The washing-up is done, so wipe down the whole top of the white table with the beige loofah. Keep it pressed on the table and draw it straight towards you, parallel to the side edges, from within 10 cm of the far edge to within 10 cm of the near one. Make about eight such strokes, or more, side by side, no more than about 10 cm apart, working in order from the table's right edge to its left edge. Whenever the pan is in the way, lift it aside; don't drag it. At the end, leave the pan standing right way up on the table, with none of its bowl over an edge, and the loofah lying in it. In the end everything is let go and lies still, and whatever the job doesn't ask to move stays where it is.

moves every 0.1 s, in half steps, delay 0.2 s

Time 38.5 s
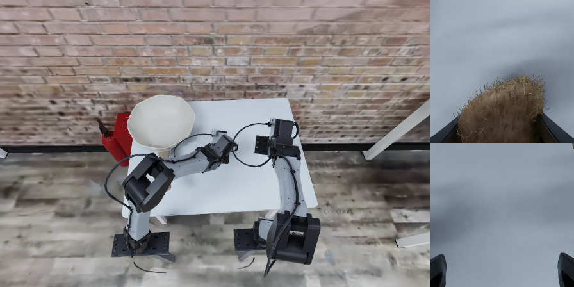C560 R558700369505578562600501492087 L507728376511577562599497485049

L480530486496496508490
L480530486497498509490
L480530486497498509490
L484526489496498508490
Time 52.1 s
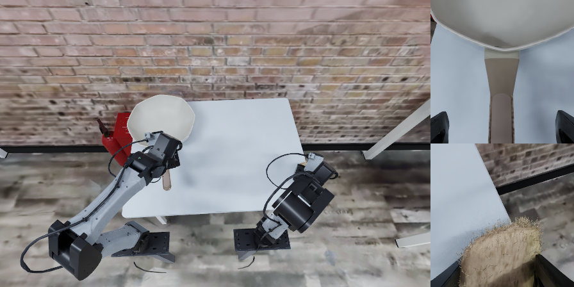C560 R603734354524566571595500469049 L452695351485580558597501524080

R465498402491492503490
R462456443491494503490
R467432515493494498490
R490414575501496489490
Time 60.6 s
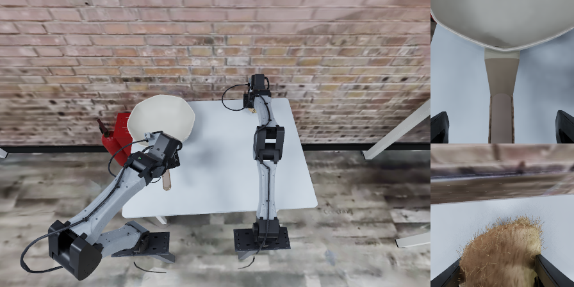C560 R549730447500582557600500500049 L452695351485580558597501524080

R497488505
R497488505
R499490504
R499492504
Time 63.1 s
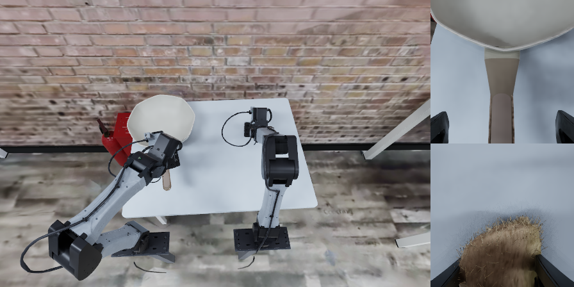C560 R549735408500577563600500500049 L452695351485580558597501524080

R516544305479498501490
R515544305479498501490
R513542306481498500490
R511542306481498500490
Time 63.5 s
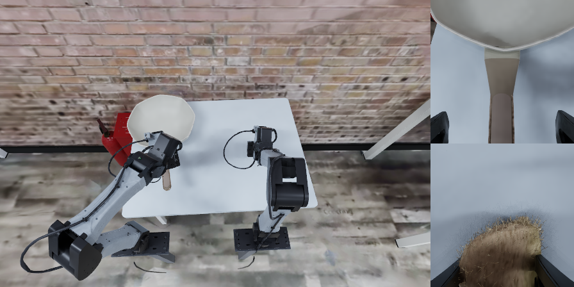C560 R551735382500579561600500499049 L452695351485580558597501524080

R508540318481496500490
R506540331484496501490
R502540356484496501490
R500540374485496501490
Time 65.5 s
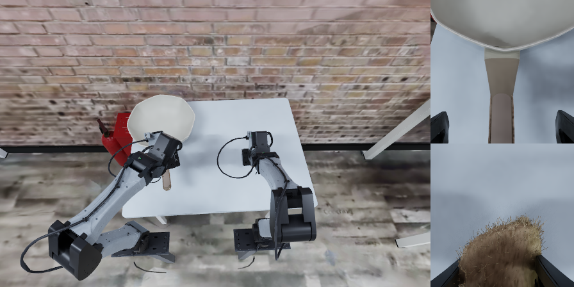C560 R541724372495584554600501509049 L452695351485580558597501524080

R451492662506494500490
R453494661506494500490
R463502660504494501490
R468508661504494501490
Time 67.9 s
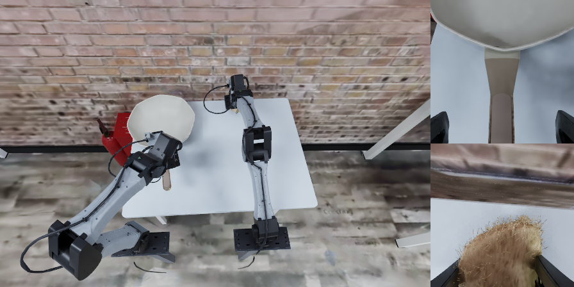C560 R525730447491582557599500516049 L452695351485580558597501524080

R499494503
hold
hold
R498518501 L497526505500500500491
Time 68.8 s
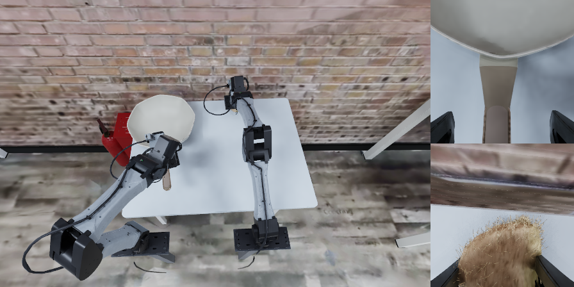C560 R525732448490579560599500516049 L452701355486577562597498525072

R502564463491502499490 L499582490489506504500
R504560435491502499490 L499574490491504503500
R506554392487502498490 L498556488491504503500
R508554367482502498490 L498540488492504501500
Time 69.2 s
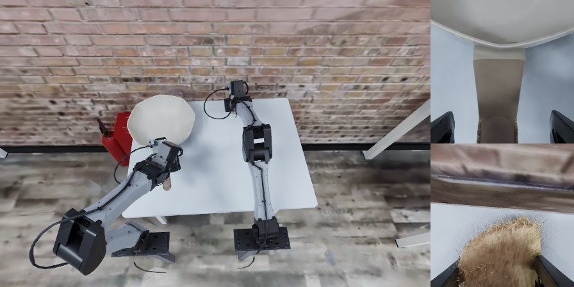C560 R525736448490577563599500516049 L451712356485578561597499524072

R510556341480502498490 L499526490494502500500
R507554327480502498490 L499524490492502501500
R503552315480502498490 L499524490492502501500
R499550315480502498490 L499524490494502500500
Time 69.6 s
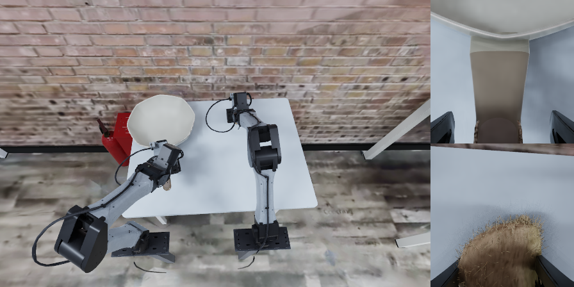C560 R527735429490576564599500516049 L451716355485578560597500524072

R501550314482502498490 L499520490494502500500
R503548315482502498490 L500512494
R505548315482504496490 L501504497
R508546316482504496490
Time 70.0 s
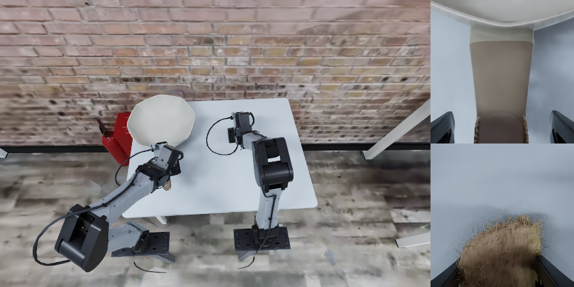C560 R528735401489577562599501517049 L451718354485580559597501523072

R509546315482504496490
R512544317484504497490
R513544318484504497490
R513544320482506496490
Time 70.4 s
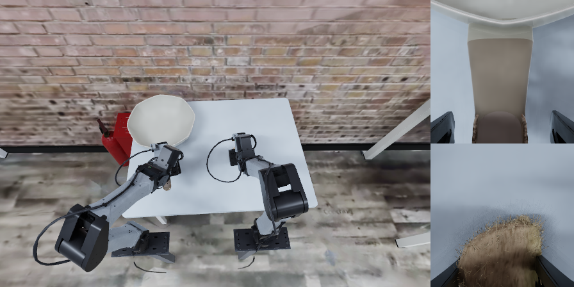C560 R528735373488578561598501518049 L451718354486580558597501523072

R516544341482506496490
R517542361484508495490
R520542384484510495490
R519540399485510494490
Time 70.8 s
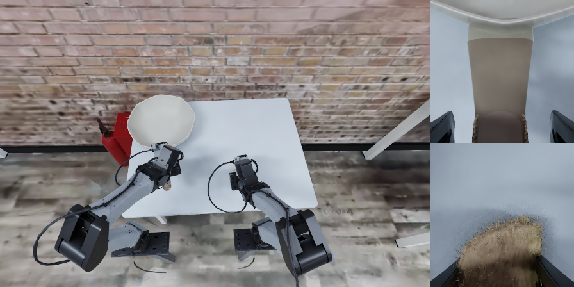C560 R528735348487578561598502520049 L451718354486580558597501523072

R521540411485510492490
R523542418485510492490
R523496444485510492490
R522452465487510492490
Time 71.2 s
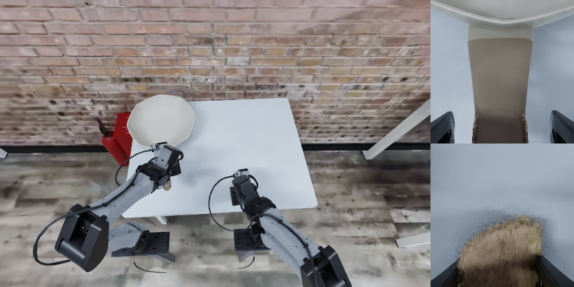C560 R528735334486579560598503520049 L451718354486580558597501523072

R505428526492508494490
R485416587502504499490
R469444633504498499490
R457480648501488496490
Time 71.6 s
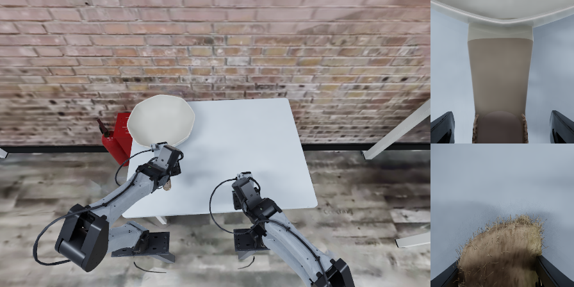C560 R530728331489582557599502516049 L451718354486580558597501523072

R448502653497484492490
R447508655496482493490
R443502663501484496490
R442504667503484497490
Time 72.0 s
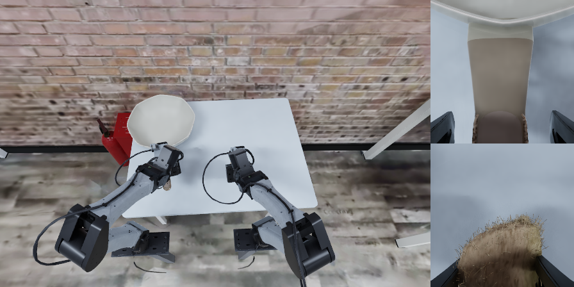C560 R523723356488580559599502517049 L451718354486580558597501523072

R442508667501486497490
R445512668502486499490
R446514672502488499490
R450518671502488499490
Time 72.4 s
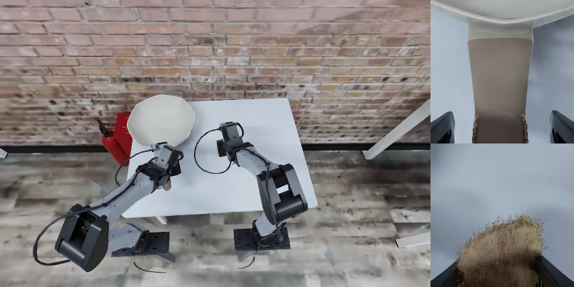C560 R514722384485578561597501523049 L451718354486580558597501523072

R456526671501490497490
R462536669499492498490
R475546669497494497490
R482554666495496497490
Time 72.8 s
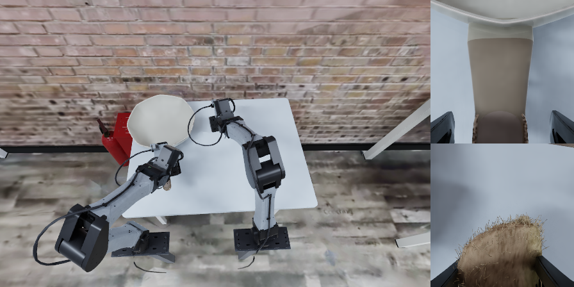C560 R504720418481574564596501528049 L451718354486580558597501523072

R492556640495496497490
R495556611
R498550562495496497490
R495544529
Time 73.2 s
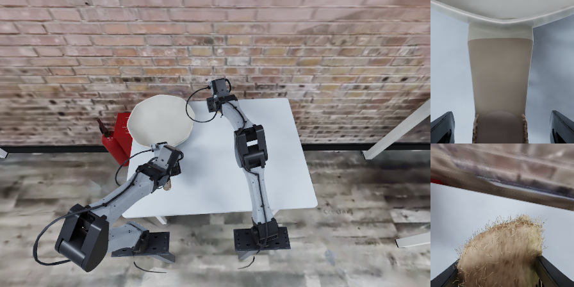C560 R502722441480575563596500529049 L451718354486580558597501523072

R498544507493498498490
R499546503493498498490
R500554500492500496490
R502560499491500497490
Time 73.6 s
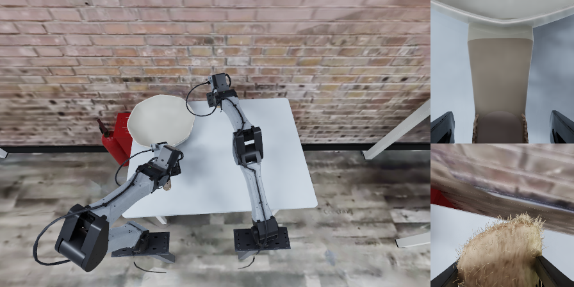C560 R502721447480574564595500530049 L451718354486580558597501523072

R502554499491500497490
R502536499495500497490
R500512500
R501494502
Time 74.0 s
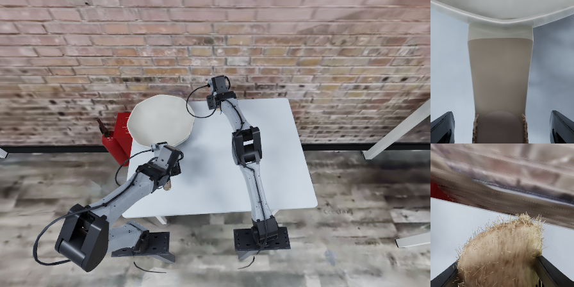C560 R502728446480577561595500530049 L451718354486580558597501523072

R501494502
R500494500
R500494500
R500494500
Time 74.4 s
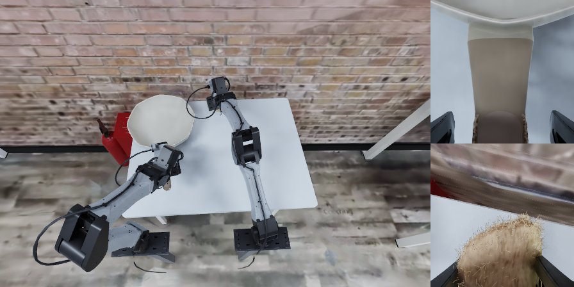C560 R502729446480577561595500530049 L451718354486580558597501523072

R499496498
R501496497
hold
R501496497
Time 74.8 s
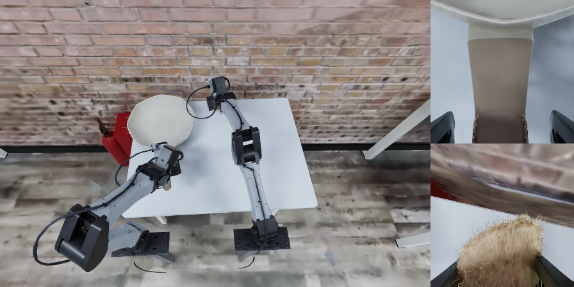C560 R502729447480576562595500530049 L451718354486580558597501523072

R499492498
R500490500
R500490500
R498486501
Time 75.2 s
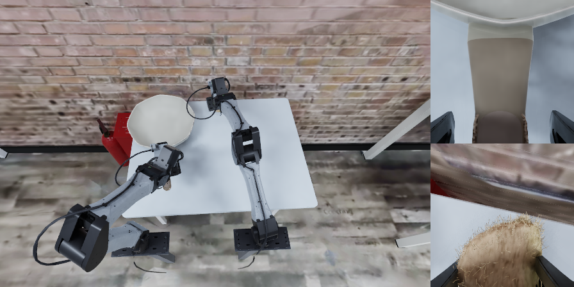C560 R502730446480577561595500530049 L451718354486580558597501523072

R498486501
R499506503 L500500500500500500460
R498526501 L500500500500500500460
R499548498 L500500500500500500464
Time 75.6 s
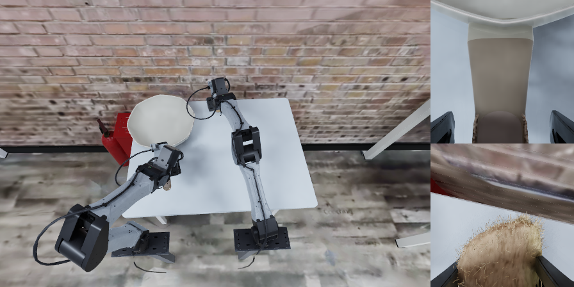C560 R502730447480576561595500530049 L451718354486580558597501523051

R500564494 L501500502500500500482
R501562496 L503500501500502500485
R501560496 L503500501500502500485
R502556468 L503500501500502500485
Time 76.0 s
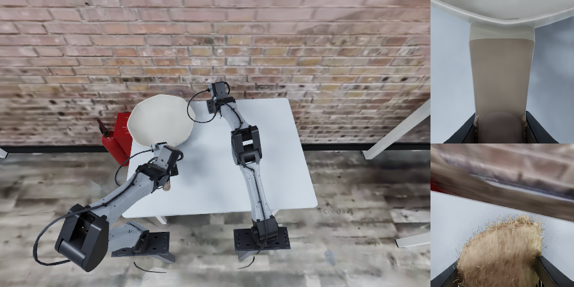C560 R502735447480575563595500530049 L451718354485580558597501523030

R504556437491500499490
R508556398486500496490
R509558377484500497490
R505558351484500495490
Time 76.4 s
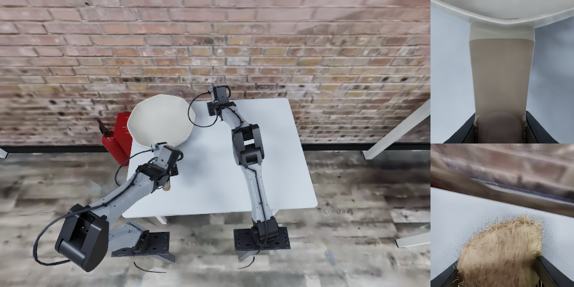C560 R503735444479571567595500530049 L451718354485580558597501523030

R501556335484502495490
R499556321482502496490
R499554317482502498490
R504552317482504498490
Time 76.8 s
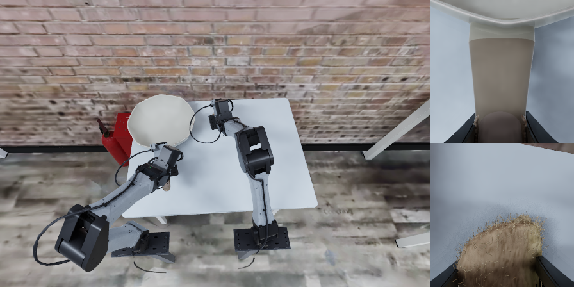C560 R505735422479571567595499531049 L451718354485580558597501523030

R506550317484504497490
R508548318484506497490
R510548317484506497490
R513548318484506497490
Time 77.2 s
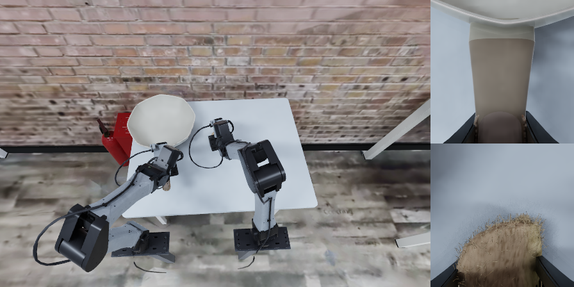C560 R505735394478572566595499533049 L451718354485580558597501523030

R513546320484506497490
R515546320486508496490
R520544320486508496490
R523544330486510496490
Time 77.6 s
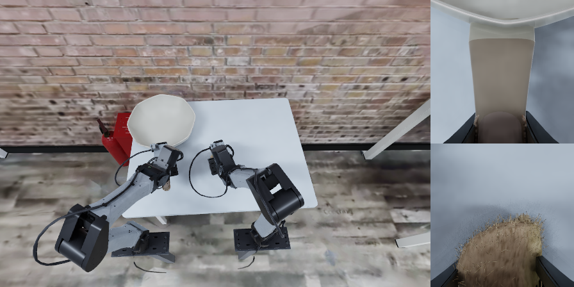C560 R504735362476571566594500534049 L450718354485580558597501523030

R527542343486512496490
R531542365487514494490
R534540381487516494490
R533498423489516493490
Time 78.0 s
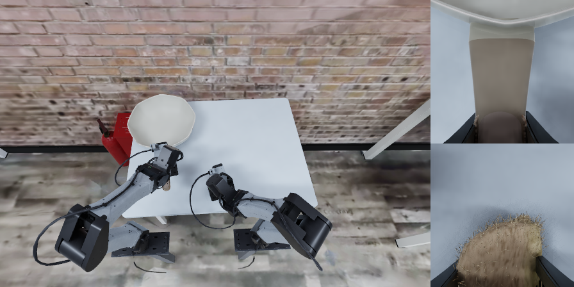C560 R504735340474571565593501536049 L450718354485580558597502523030

R531454460490516495490
R510430524493516498490
R478414579500514506490
R463434622499516504490
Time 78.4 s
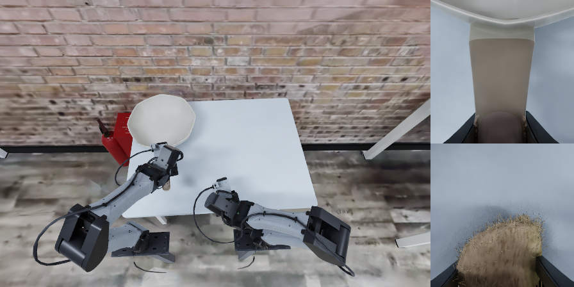C560 R510734327481577561594497533049 L451718354485580558597502523030

R461472635496512495490
R457494641494510494490
R456502639492510494490
R460502619494510496490
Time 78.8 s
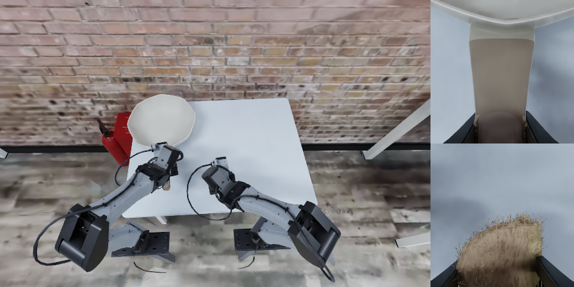C560 R506724346486575564598501520049 L451718354485580558597502523030

R464510599497510497490
R472524562497508497490
R478534541497510499490
R483540525497510499490 L498476513510496499490
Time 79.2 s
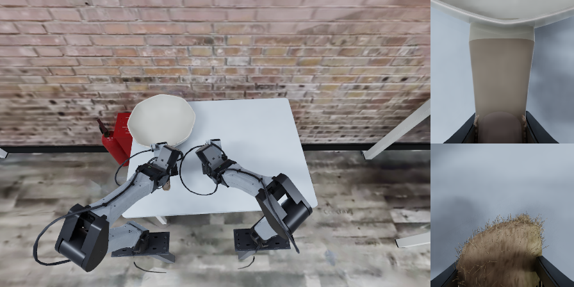C560 R501724364491577563599500514049 L451718354485580558597502523030

R484540522497512499490 L496450525521494499490
R486540520497514499490 L496434533527492499490
R487542519499514498490 L493416542534488499490
R487528517501512497490 L493416542534488499490
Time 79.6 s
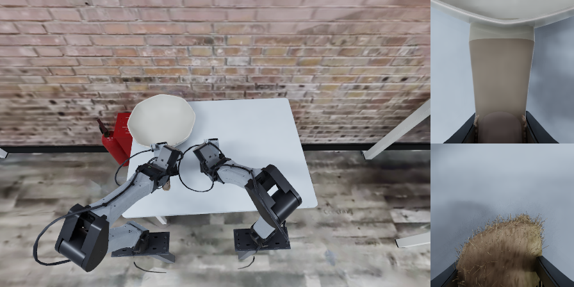C560 R499731366494578562599500510049 L451718354485580558597502523030

R489518512501508497490 L493416541533488497490
R489510512501506497490 L491416541533488497490
R489508512 L493416541534488499490
R489510512 L493416541534488499490
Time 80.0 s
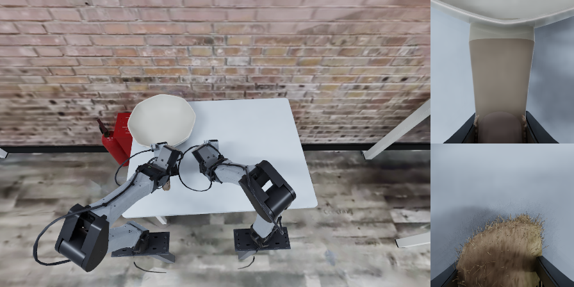C560 R499733367495578562600500507049 L451718354485580558597502522030

R489510512 L493416541533488497490
R492508509 L491418541531488498490
R496502506 L490420539532488500490
R497500503 L489424535530486501490
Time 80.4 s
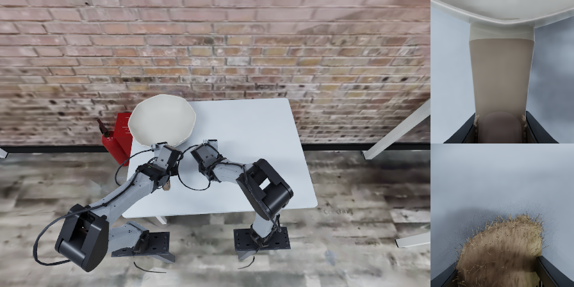C560 R498734368497579562600499506049 L451718354487580559598500521030

L482440529525486504490
L476466517515486508490
L477492506508488510490
L482508498501492508490
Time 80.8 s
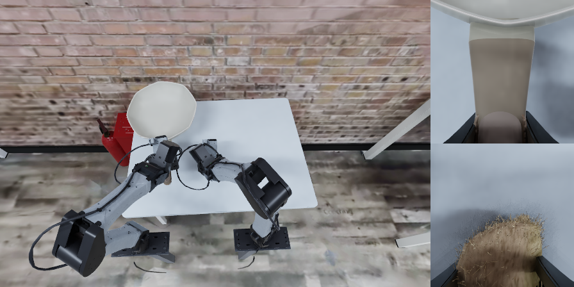C560 R498734368498578562600499505049 L452708359489573567597494523030

L490512495497496505490
L494514494
L498514494
L498514494
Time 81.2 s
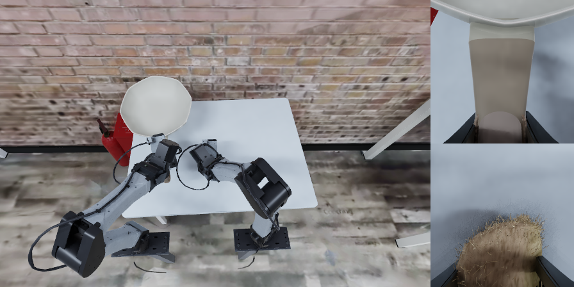C560 R498734368498578562600499505049 L450707360484570569596496527030

L498514494
L498514494
L498514494
L498514494
L498514494
L498514494
L498512494
L499508498
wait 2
